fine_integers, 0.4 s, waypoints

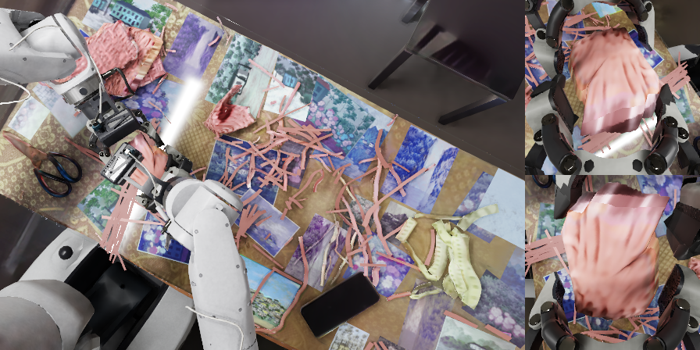R 394 -10 134, -8 63 -77, 100 2 -9, 113. L 400 32 149, -31 -81 -50, -95 30 12, 94. Camera 493 -207 879, 4 3 -100, 59 -81 0
39408,-964,13408,-18052,-17898,-5532,11296,39998,3225,14942,13339,-16949,6351,9379

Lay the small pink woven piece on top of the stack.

39503,-3982,13341,-18131,-17917,-5505,11428,40037,4240,15128,13296,-16930,6285,8752
